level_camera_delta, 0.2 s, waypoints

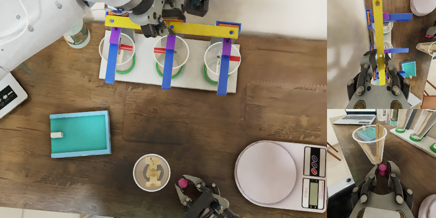R 42 952 -12, -70 27 66, 68 0 73, 21. L 13 767 292, 47 88 -5, -15 2 -99, 20. Camera 1007, 0 99 16, 100 0 0

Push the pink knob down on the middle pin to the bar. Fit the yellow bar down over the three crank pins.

R500500500500500500480 L502506500500501500489
